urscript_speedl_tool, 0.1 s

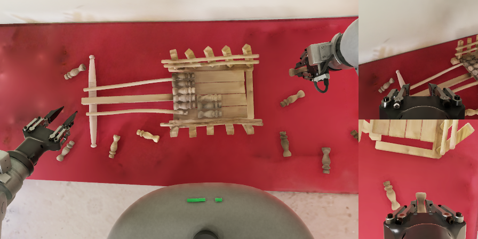R 254 825 229, -16 98 9, -15 -11 98, 15. L -363 682 100, 22 68 70, 94 4 -34, 37. Camera 903, -11 99 11, 99 11 0

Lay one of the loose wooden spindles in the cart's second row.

speedl(in_tool([0.138, 0.000, -0.037, 0.00, 0.02, 0.03]), a=5) # right
rq_move(255) # right
speedl(in_tool([-0.153, -0.051, 0.001, -0.06, -0.46, 0.14]), a=5) # left
rq_move(157) # left
